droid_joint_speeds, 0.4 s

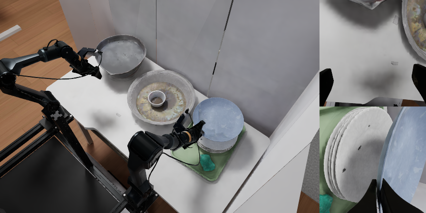R joints -2 90 -29 20 -23 -104, 375 -336 136, 79 -14 -60, 59 -10 80, 4. L joints -6 63 -45 -7 57 -22, 232 256 219, 33 -15 -93, 27 -93 24, 99. Camera -173 -561 1198, 42 37 -83, 66 -75 0

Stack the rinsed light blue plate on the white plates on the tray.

[-0.04, 0.06, 0.02, -0.09, -0.07, 0.08, 1.00, 0.10, -0.18, 0.10, 0.11, 0.07, 0.06, 0.00]
